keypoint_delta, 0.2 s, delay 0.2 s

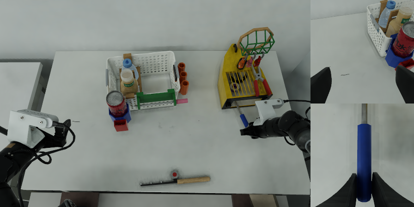R 317 801 284, -16 95 27, 98 11 18, 16. L -291 587 240, 18 58 80, 97 0 -22, 76. Camera 854, -2 90 44, 100 3 0

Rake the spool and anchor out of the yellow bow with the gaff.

R503504486516500506486497499 L500500500504500499495500501
